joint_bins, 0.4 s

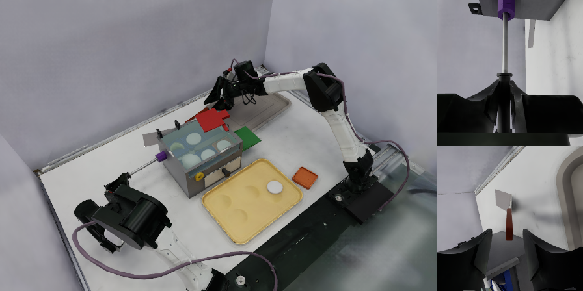R joints 10 133 100 1 -27 59, 581 -102 116, 67 58 -47, -18 -49 -85, 50. L joints 24 125 53 56 83 102, 458 336 108, 52 -86 -3, -8 -1 -100, 18. Camera -154 415 903, 52 -39 -76, -61 -80 0

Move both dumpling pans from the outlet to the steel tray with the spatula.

136 144 142 131 135 133 144 128 128 128 128 128 128 1
